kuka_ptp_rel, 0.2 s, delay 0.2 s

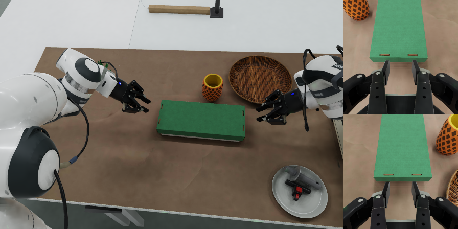R joints 15 4 -14 -130 56 124 -121, 517 -212 122, 1 70 -72, 100 -3 -2, 40. L joints -24 9 20 -124 -55 115 123, 532 219 122, -3 -69 -72, -100 3 1, 40. Camera -4 16 949, 52 10 -85, 10 -99 -6

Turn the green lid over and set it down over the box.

END
